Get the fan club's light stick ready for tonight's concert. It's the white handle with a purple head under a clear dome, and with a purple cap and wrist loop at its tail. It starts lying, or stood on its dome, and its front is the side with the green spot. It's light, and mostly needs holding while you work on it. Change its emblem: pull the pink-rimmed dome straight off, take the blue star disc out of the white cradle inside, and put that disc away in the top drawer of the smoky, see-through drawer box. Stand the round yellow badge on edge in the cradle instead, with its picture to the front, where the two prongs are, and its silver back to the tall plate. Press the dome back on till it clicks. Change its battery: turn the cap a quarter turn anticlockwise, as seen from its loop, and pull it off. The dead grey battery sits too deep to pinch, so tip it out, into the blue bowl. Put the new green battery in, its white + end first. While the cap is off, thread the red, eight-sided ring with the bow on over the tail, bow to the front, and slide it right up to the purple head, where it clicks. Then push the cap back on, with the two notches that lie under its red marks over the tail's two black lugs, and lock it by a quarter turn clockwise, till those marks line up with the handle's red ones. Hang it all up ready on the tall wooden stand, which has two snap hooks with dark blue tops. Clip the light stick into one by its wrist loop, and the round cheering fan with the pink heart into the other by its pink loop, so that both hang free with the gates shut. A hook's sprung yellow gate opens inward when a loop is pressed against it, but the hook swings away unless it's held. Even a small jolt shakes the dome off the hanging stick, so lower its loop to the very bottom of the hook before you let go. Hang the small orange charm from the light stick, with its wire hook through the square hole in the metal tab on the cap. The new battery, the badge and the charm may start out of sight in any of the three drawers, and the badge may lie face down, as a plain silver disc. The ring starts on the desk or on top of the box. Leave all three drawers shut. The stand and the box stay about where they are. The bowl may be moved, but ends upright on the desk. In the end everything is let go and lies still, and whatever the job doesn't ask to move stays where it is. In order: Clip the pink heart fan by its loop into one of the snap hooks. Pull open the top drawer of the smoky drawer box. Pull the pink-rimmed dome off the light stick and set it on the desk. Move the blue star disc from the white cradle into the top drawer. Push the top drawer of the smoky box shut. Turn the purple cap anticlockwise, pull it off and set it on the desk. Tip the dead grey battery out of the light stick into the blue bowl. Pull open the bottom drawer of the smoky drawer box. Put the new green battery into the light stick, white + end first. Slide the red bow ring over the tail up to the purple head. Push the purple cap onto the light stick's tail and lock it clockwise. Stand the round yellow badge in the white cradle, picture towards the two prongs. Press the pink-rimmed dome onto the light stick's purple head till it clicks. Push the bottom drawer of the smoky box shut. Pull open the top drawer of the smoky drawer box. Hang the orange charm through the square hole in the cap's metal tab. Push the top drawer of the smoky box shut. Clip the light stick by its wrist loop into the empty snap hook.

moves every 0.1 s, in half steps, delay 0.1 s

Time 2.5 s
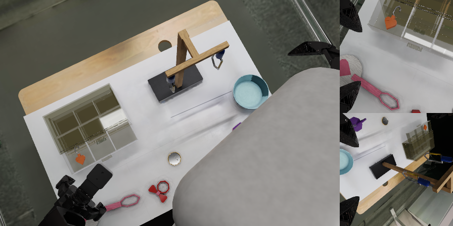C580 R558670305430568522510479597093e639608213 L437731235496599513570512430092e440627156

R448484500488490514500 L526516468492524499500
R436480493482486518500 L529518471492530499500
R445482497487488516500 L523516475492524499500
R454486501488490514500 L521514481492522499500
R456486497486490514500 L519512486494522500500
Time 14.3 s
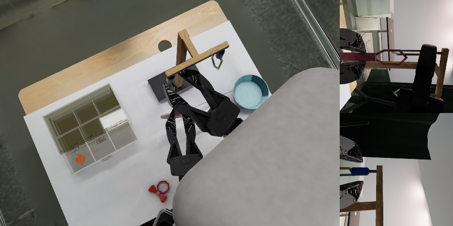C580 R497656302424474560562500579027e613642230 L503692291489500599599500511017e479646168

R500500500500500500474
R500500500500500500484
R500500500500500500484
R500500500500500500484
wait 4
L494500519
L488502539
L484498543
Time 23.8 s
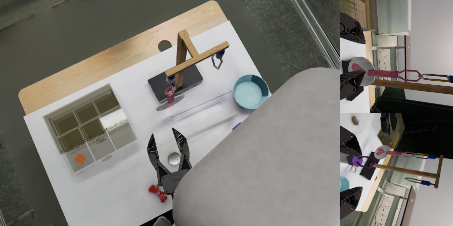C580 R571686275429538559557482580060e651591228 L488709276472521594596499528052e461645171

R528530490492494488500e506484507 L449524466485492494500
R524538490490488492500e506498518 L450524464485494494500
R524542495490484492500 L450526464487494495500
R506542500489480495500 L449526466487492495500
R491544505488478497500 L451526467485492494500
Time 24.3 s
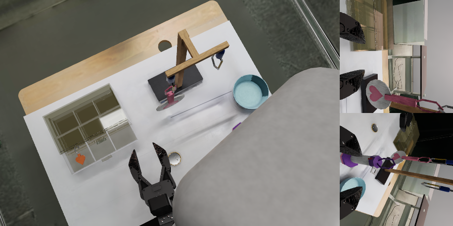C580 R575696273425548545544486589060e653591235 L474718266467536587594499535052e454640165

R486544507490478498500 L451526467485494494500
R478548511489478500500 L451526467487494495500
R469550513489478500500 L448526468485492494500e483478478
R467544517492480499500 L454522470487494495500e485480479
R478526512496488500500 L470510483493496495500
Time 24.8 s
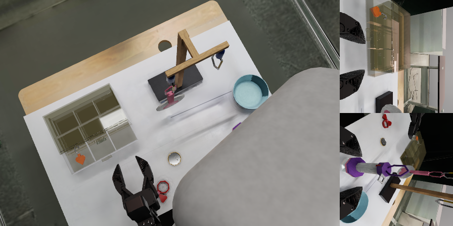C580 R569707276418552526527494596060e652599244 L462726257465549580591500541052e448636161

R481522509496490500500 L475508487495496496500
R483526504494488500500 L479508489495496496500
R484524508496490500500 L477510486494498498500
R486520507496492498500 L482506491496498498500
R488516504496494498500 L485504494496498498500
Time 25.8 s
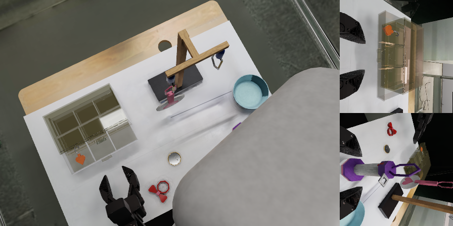C580 R564714278416553513515499599060e649607247 L454731252463557574590500544052e444632160

R494506500497496501500 L494498500500498500500
R494506500 L494500500
R497504501 L497496503
L500494504
L500494504
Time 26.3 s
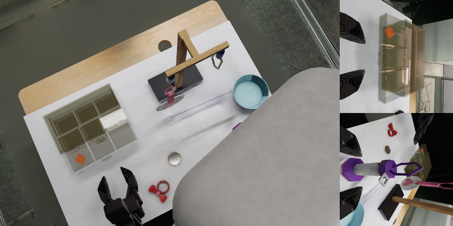C580 R563715278416553511513500599060e648609247 L453731251463557573589501545052e444632160

L500494504
L500494504
L502494505
L501496503
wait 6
R483516499 L496500516
R470528500 L491500527
R466526503500502500500 L489498532
R472522506 L490496528
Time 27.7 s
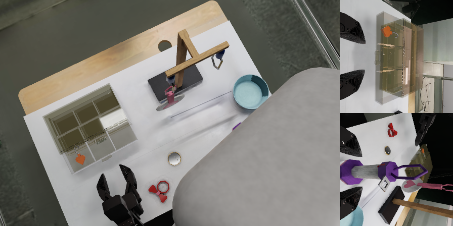C580 R559719278416553511514501599060e646613246 L452731254463557573589501545052e444632161

R484512502 L495498517
R488510504 L496498516
R488512504 L497500514
R483510504 L494498515
R488508504 L495498513
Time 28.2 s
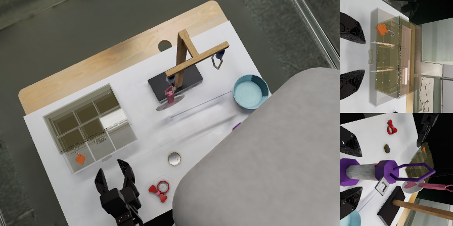C580 R554722278416553512514501599060e644617244 L451731257463557573589500545052e443633162

R493504501 L496498509
L495498511
L495500513
L494498515
L495498513
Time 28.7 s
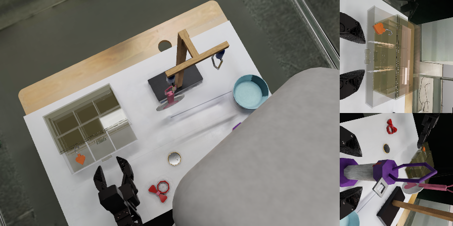C580 R554723278416553512514501599060e643618244 L450731259463557573589500545052e443633163

L496498509
R499500502500500500460 L497500507500500500460
R499500502500500500460 L498500506500500500460
R499500502500500500460 L498498504500500500460
R500500500500500500467 L498500504500500500468
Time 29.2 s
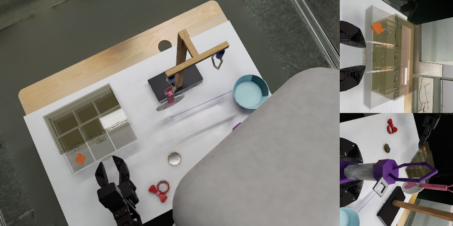C580 R554723278416553512514500599030e643618244 L449731260463557573589500545034e442634163

R500500500500500500471 L498500504500500500468
R500500500500500500471 L498498504500500500468
R500500500500500500471
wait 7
R500474500 L506500492
R500450500 L509500482
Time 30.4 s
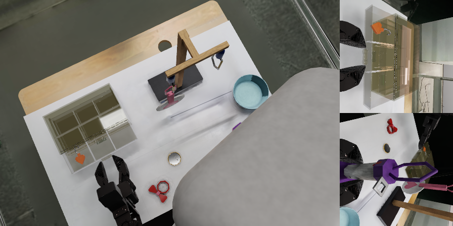C580 R554722278416554512515501599030e644616245 L449731260463557573589501545034e442633163

R499434497 L513500475
R500436496 L513502473
R500462496532478496490 L513502473
R500486496566458493490 L513502473
R500496500576452490490e498504495 L510502480
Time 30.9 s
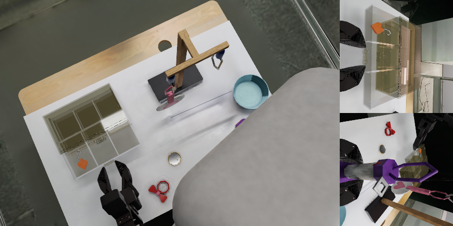C580 R554711277416553512498476597030e649607249 L452731255463557573589501545034e443633161

R501498507577452491490 L505502489
R499494508577452491490 L502502494
R497494503577452491490 L502502494
R495492502577452491490 L502502494
R498494499577450491490 L502502494
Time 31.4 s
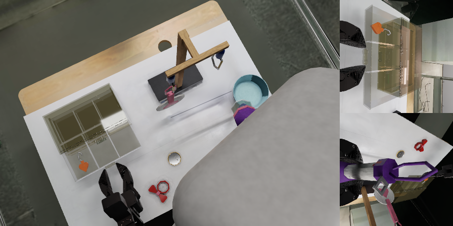C580 R554711279416554512457423547030e650606249 L452731255463557573589501545034e443633161

R496492498576450490490 L502502496
R497494497576452490490
R496494494575452492490
R497498492576450490490
R497498492576450490490
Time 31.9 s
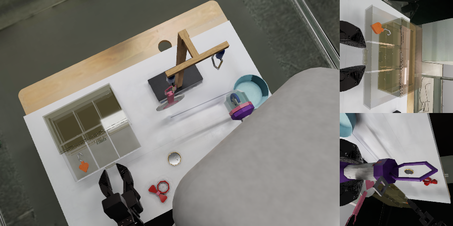C580 R554711279416553512446424463030e650604248 L452731254463557573589500545034e443633161

R497496492573452491490
R500500494574452489490
R502502496576452488490
R472496490540466508490
R443492481502478527490
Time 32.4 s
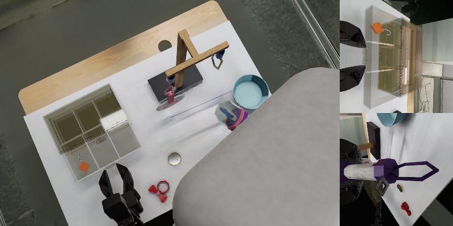C580 R552710277414550508471466410030e649607246 L452731254463557573589500545034e443633161

R457494495497490518490
R458496498497492518490
R442492483495484528490
R428490481493482532490
R427492487494484530490
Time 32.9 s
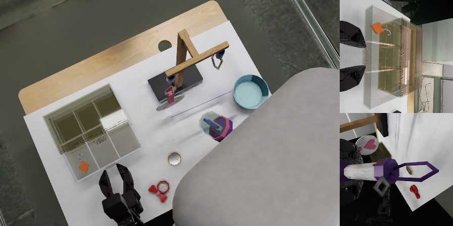C580 R536708271404526492496456410030e639622244 L452731254463557573589500545034e444633161

R458494498497492518490
R463496496498492516490
R460494488496488520490
R452492491496490520490
R474496500498494510490
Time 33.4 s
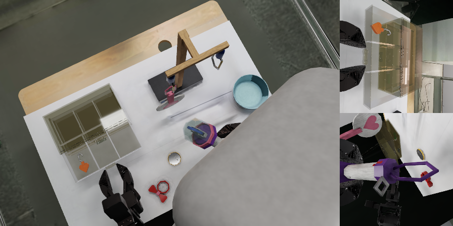C580 R525706268402510482511454412030e629633244 L452731254463557573589500545034e444633161

R481498499499494508490
R481498494496494509490
R476496495496496509490
R481496499499496508490
R486496498499496508490
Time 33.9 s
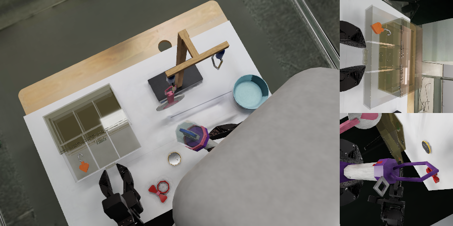C580 R521706267403503477519453414030e623638245 L452731254463557573589500545034e444633161

R487496499500498506490
R490498498498498504490
R490498498498498504490
R490498498498498504490
R490498498500498506490
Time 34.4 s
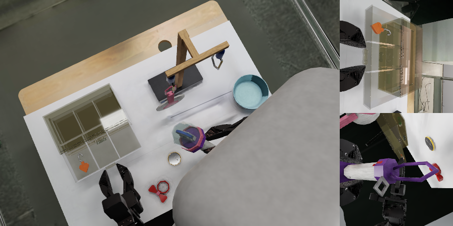C580 R518705266403499476522453415030e620640246 L452731254463557573589500545034e444633161

R496498500
hold
hold
hold
L500500500500500500518
L500500500500500500518
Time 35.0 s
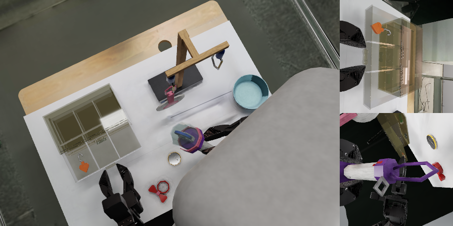C580 R518705266403497475523453415030e618641246 L452731254463557573589500545034e444633161

L500500500500500500515
L500500500500500500507
hold
hold
hold
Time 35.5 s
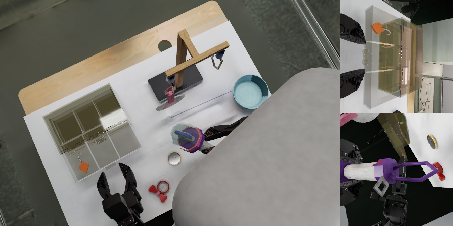C580 R518705266403497475523453415030e618641246 L452731254463557573589500545050e442631160

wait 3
L519476484500504496531
L536452470499508491531
L550446484498520484523
L553448507498526478509
L547444522499528476500
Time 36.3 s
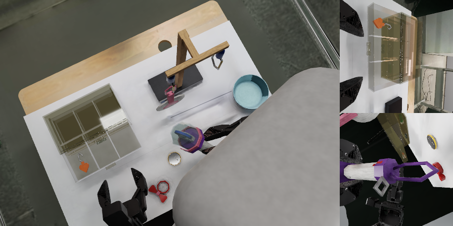C580 R518705266403497475523453415030e618641246 L461721252478561576593491535080e435624158

L549444522497528477500
L548442526498528478500
L549440527501528477500
L547444524500528478500
L546444525498528478500
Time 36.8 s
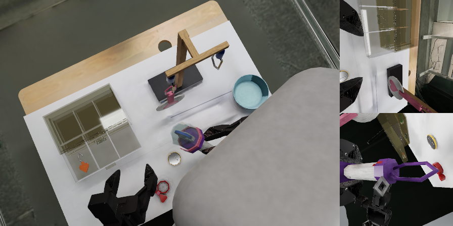C580 R518705266403497475523453415030e618641246 L475708256511564576595470511080e421612162

L545442527498528478500
L542440528500528478500
L542440528502528479500
L542440530502528479500
L544442529500528478500
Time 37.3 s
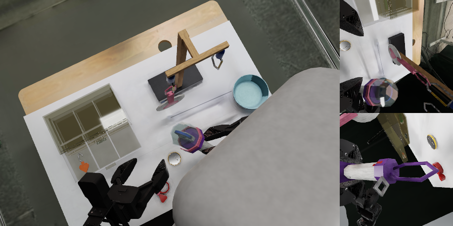C580 R518705266403497475523453415030e618641246 L488695261544560567586450489080e413604168

L542442530500528478500
L542440530501526477500
L541440532502526479500
L523464523503516488500
L504484517
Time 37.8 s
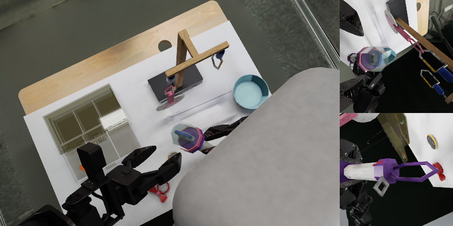C580 R518705266403497475523453415030e618641246 L499682267567550554571435472080e411603173

hold
hold
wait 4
L514512512
L526520521
L529518523
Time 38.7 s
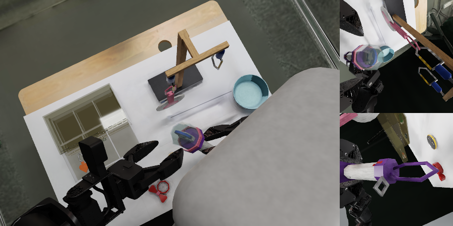C580 R518705266403497475523453415030e618641246 L502684270568550554571435472080e413608174

L523516518
L520514515502502501500
L512510507
L510508506
L508510506
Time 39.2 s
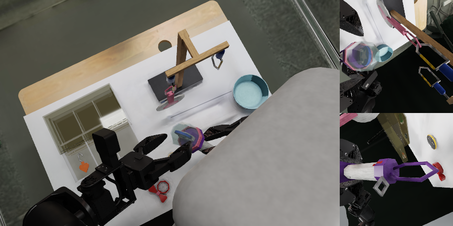C580 R518705266403497475523453415030e618641246 L505687272568550554571435471080e416615176

L510508506
L510510506
L510510506
L508508506
L506506502500500500460
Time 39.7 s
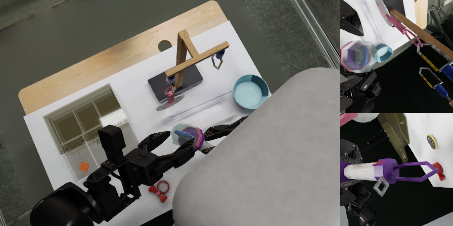C580 R518705266403497475523453415030e618641246 L508689274568549554570435471080e418619177

L503502499500500500460
L501502498498500499460
L501502498500500500460
L501502498499500502460
L501502498500500500460
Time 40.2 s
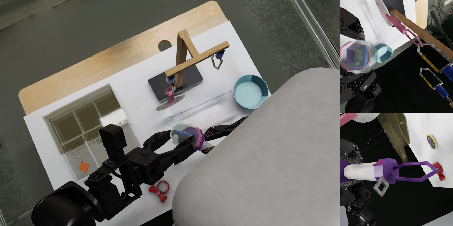C580 R518705266403497475523453415030e618641246 L508689275568550554571435471063e418619177

hold
hold
hold
hold
L496494500
L490488502
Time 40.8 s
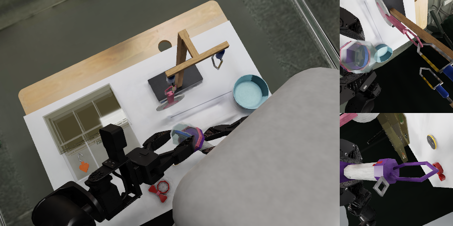C580 R518705266403497475523453415030e618641246 L508689274568549554570435471063e417618177

L473466513
L457444521
R501504503 L446434525
L448438522
L447480498503498508490
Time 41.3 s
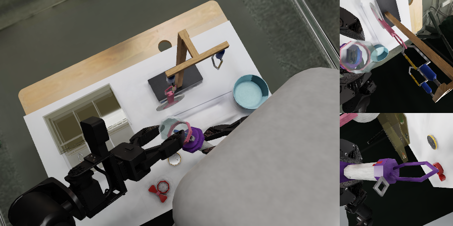C580 R518705266403497475523453415030e618641246 L497677278567550555571436471063e412608176

L448518474505496515490
L457536456501496513490
L463538452502496512490
L462542452502494512490
L459546448499494513490
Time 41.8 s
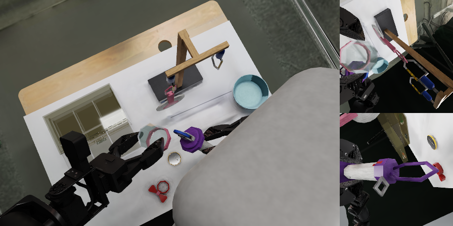C580 R518705266403497475523453415030e618641246 L485685270558555560580446473063e409598173

L473532465499498508490
L472532467501496509490
L463534463502494512490
L456548449499494513490
L472532467501498509490
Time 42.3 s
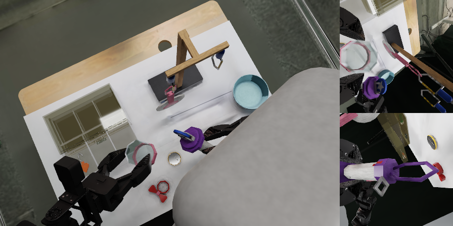C580 R518705266403497475523453415030e618641246 L477693262551558564585454475063e409594171

L473532465499496508490
L463534463502494512490
L455548451501494513490
L473532465501496509490
L472532467499496508490
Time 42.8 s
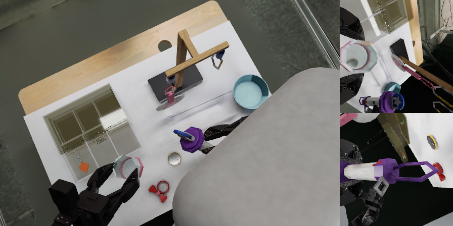C580 R518705266403497475523453415030e618641246 L468701253542562567590463477063e409593169

L465536464502496510490
L454546453501494513490
L472532467501496509490
L474530470501496507490
L464534466502494510490
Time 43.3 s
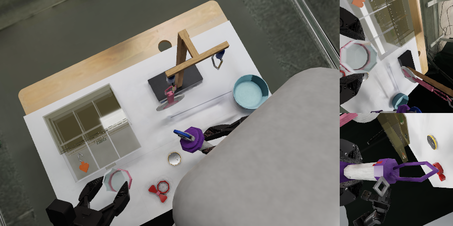C580 R518705266403497475523453415030e618641246 L459710245534563570594472480063e411595167

L457546452501494513490
L472530467501496509490
L472532469501494509490
L462536465504494512490
L457546452501494513490
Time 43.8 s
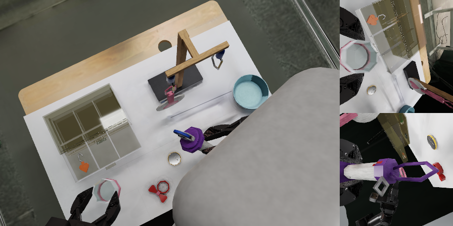C580 R518705266403497475523453415030e618641246 L449719236524564573597483484063e414600164

L474530470501496509490
L473530471501496507490
L462534465504494510490
L454546453503494514490e535534473
L474530468501496509490e526522478
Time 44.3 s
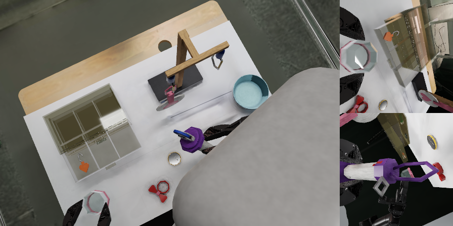C580 R518705266403497475523453415030e618641246 L441727228516564575599491487063e419606161

L470530473501494509490
L463534474504494510490
L464540468502494512490
L475530477501496509490
L486526492
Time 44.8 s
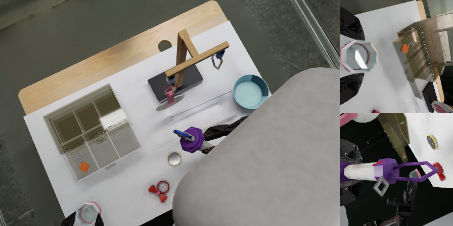C580 R518705266403497475523453415030e618641246 L434735220507565576600500491063e427615157

L492528503
L493526506
L493520506
L494516504
L494514504
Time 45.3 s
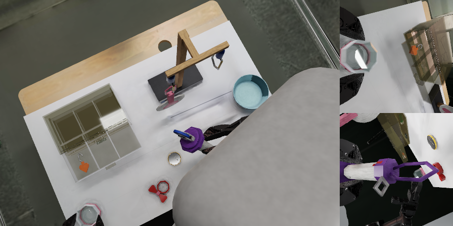C580 R518705266403497475523453415030e618641246 L434741220507565576600500491063e431620158

L493510506
L493510506
L495510507
L497510507
L497504507
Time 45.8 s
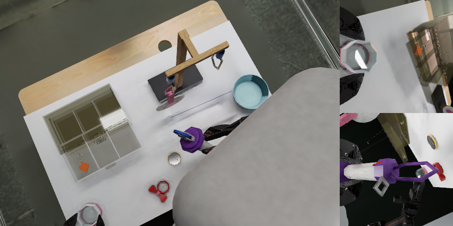C580 R518705266403497475523453415030e618641246 L434744220507565576600500491063e434623158

L495500507
L496498505
L495498507
L495498507
L497498507
L498498506
L498498506
L498498506
L498498506
L498498506
L498498506
L498498504
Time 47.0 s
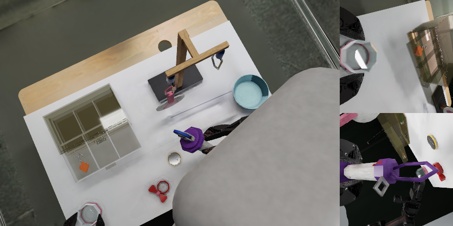C580 R518705266403497475523453415030e618641246 L433744220507564576600500491063e434624159

hold
hold
hold
L497500501500500500517
L498500499500500500517
L500500500500500500514
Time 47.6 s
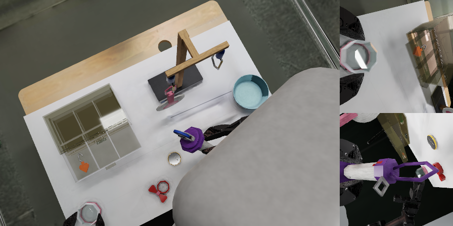C580 R518705266403497475523453415030e618641246 L433744221507564577600500491074e434624159

L501500498500500500507
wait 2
L502502496
L502502496
L501502498
hold
L497480471
L495456444
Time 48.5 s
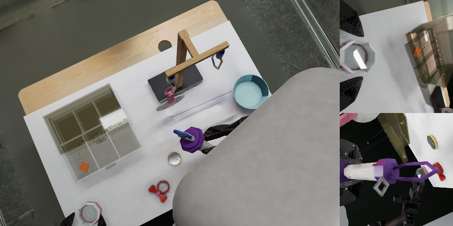C580 R518705266403497475523453415030e618641246 L433742220506563577600500492078e433622158

L510448446499504497500
L529448467500506494500
L559446505502508490500
L577446529502510486500
L585444546504510484500
